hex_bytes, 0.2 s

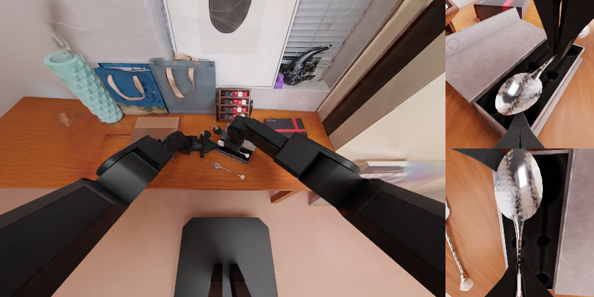R 58 586 341, 0 100 2, 48 -1 88, 4. L -22 616 369, 90 39 19, 20 0 -98, 0. Base. Camera 650, 0 86 50, 100 -1 0

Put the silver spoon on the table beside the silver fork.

79B6FD8598017D7809FFF86F7F07E67FA7FC800FFF800800800
